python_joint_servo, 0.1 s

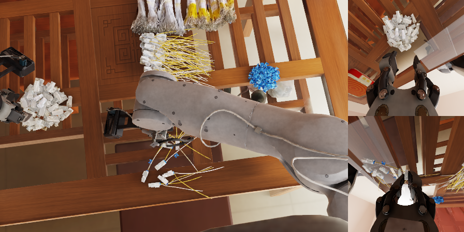R joints -1 -95 -21 -54 -3 -14 69, 438 46 45, 0 0 -100, 97 -23 0, 9. L joints 13 -34 -15 -73 13 -24 -70, 504 365 133, 16 -14 -98, -65 -76 0, 40. Camera 193 41 979, 29 -3 -96, -12 -99 0
right.servo_j([-0.018, -1.653, -0.363, -0.951, -0.059, -0.240, 1.207])
right.gripper.move(0.009)
left.servo_j([0.228, -0.600, -0.265, -1.282, 0.219, -0.424, -1.215])
left.gripper.move(0.040)

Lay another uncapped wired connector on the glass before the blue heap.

right.servo_j([0.021, -1.570, -0.359, -1.076, -0.057, -0.215, 1.214])
right.gripper.move(0.000)
